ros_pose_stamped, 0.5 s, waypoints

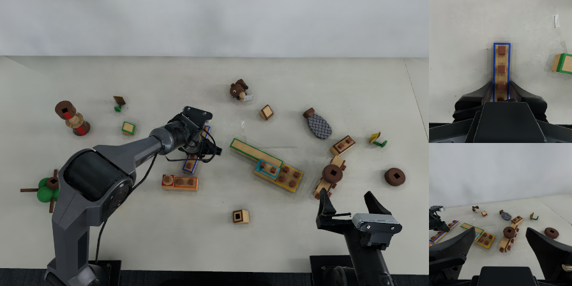R 180 -292 178, 96 1 -29, -3 -99 -13, 99. L 364 62 20, 23 -6 -97, -31 -95 -1, 31. Camera 2 2 849, 42 1 -91, 1 -100 0
right_pose: {position: {x: 0.1795, y: -0.2916, z: 0.1779}, orientation: {x: -0.802, y: 0.052, z: -0.593, w: 0.044}}
right_gripper: {position: 0.0994}
left_pose: {position: {x: 0.3641, y: 0.0619, z: 0.0205}, orientation: {x: 0.980, y: -0.159, z: 0.122, w: 0.013}}
left_gripper: {position: 0.0308}

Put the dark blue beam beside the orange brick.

left_pose: {position: {x: 0.3637, y: 0.0613, z: 0.0166}, orientation: {x: 0.979, y: -0.160, z: 0.124, w: 0.017}}
left_gripper: {position: 0.0000}
